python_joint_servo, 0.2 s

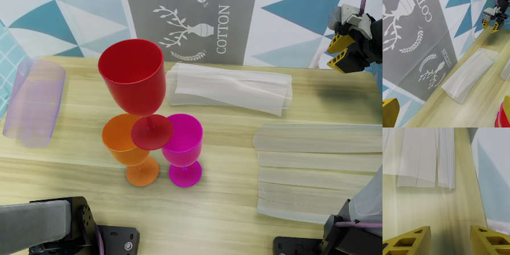R joints -21 118 100 -72 -39 -106, 404 -274 138, 21 60 -77, 98 -15 15, 35. L joints 10 70 109 -81 44 49, 237 153 450, 65 -59 -48, -75 -60 -27, 94. Camera -84 -5 568, 55 7 -83, 7 -100 -4
right.servo_j([-0.367, 2.066, 1.742, -1.264, -0.681, -1.843])
right.gripper.move(0.035)
left.servo_j([0.167, 1.214, 1.906, -1.418, 0.764, 0.854])
left.gripper.move(0.094)

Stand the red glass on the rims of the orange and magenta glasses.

right.gripper.move(0.036)
left.servo_j([0.166, 1.212, 1.912, -1.415, 0.760, 0.852])
